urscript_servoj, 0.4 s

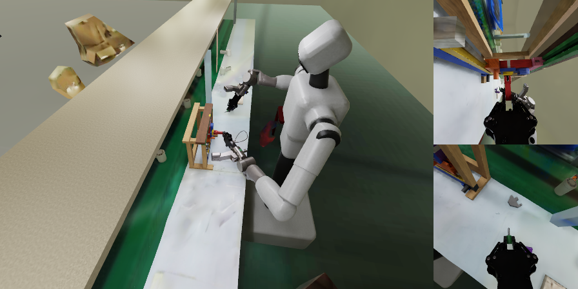R joints -22 53 19 -108 12 47 47, 392 -388 69, 48 25 -84, 54 -84 6, 13. L joints -29 39 80 -100 -128 -9 -20, 388 -73 111, 55 -84 1, -3 0 100, 15. Camera 303 798 906, 10 -70 -71, -99 -15 0
servoj([-0.3759, 0.9263, 0.3277, -1.8934, 0.2115, 0.8249, 0.8249]) # right
rq_move(207) # right
servoj([-0.5087, 0.6839, 1.3989, -1.7372, -2.2364, -0.1514, -0.3544]) # left
rq_move(199) # left

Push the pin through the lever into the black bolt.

servoj([-0.3326, 1.1016, 0.1446, -2.0742, 0.0702, 0.7768, 0.7988]) # right
rq_move(255) # right
rq_move(255) # left
